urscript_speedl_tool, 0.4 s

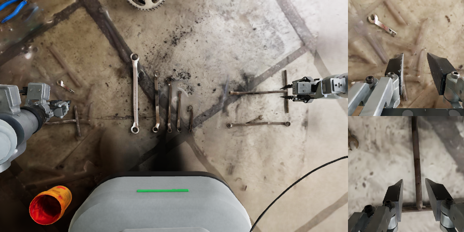R 485 736 61, -26 97 -2, -5 0 100, 30. L -321 637 21, 1 96 28, 100 0 -2, 30. Camera 789, 6 100 -4, 100 -6 0

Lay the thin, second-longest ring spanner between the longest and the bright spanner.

speedl(in_tool([0.103, -0.161, -0.056, 0.00, 0.00, 0.00]), a=5) # right
rq_move(180) # right
speedl(in_tool([0.000, 0.000, 0.000, 0.00, 0.00, 0.00]), a=5) # left
rq_move(179) # left
